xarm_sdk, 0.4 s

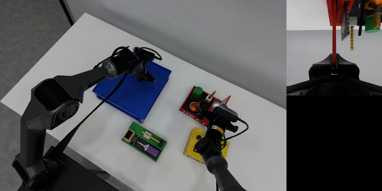R 546 -150 135, 93 -4 -36, 4 100 0, 5. L 503 208 127, 33 1 -94, -1 100 1, 0. Camera 167 1 835, 34 20 -92, 52 -86 0
right.set_servo_cartesian([545.9, -149.8, 135.0, -179.9, 68.7, 177.9])
right.set_gripper_position(41)
left.set_servo_cartesian([503.2, 208.2, 127.0, 179.7, 19.4, -179.6])
left.set_gripper_position(0)

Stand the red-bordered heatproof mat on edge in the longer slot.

right.set_servo_cartesian([537.2, -146.5, 138.9, -181.1, 69.3, 176.9])
right.set_gripper_position(0)
left.set_servo_cartesian([503.4, 208.0, 127.2, 179.7, 19.4, -179.5])
